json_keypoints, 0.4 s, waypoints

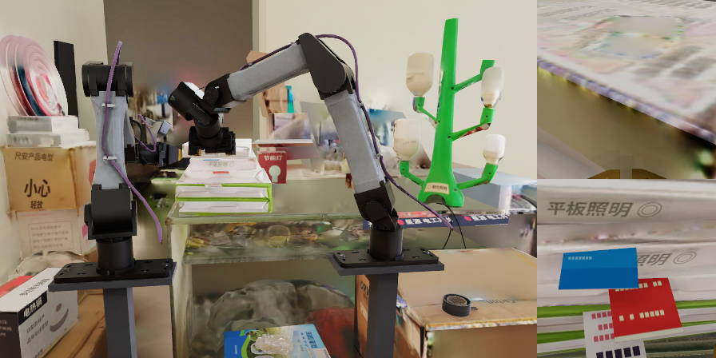R 346 82 199, 86 -7 -51, -7 -100 1, 66. L 474 186 179, 53 -85 -7, -85 -53 2, 0. Camera -711 61 315, 98 -12 -18, -12 -99 0
{"right": {"points": [243.3, 90.6, 259.8, 349.6, 125.1, 198.6, 343.3, 39.7, 199.4]}, "left": {"points": [411.0, 287.8, 188.1, 465.7, 180.9, 179.6, 482.7, 191.4, 179.2]}}

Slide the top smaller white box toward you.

{"right": {"points": [242.7, 89.2, 261.0, 349.3, 123.5, 199.9, 342.6, 37.6, 200.7]}, "left": {"points": [395.8, 264.8, 197.0, 450.8, 158.1, 187.8, 467.7, 168.7, 187.4]}}
